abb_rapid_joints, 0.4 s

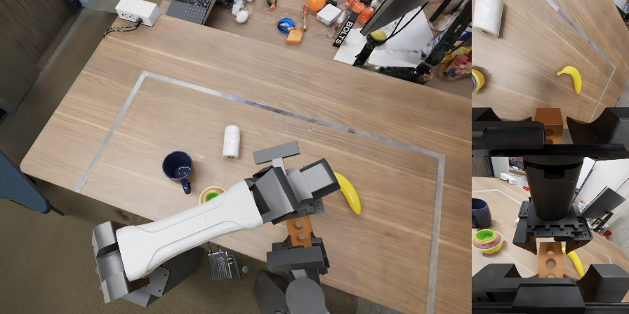R joints 47 40 32 -24 29 -6, 221 -136 153, 86 23 -45, 40 -85 34, 44. L joints -49 112 108 -64 -5 -77, 274 -109 162, 30 -22 -93, 43 -84 34, 74. Camera 160 2 770, 30 10 -95, 32 -95 0
T_ROB_R: MoveAbsJ [47.5,39.8,32.5,-23.9,29.0,-6.3], vmax, fine, tool0;
T_ROB_R: g_MoveTo 44.2;
T_ROB_L: MoveAbsJ [-49.3,112.2,108.4,-64.4,-4.8,-77.1], vmax, fine, tool0;
T_ROB_L: g_MoveTo 74.0;

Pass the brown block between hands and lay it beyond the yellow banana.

T_ROB_R: MoveAbsJ [47.5,39.9,32.5,-23.9,29.0,-6.3], vmax, fine, tool0;
T_ROB_R: g_MoveTo 39.2;
T_ROB_L: MoveAbsJ [-48.9,108.4,107.2,-65.4,-4.2,-77.1], vmax, fine, tool0;
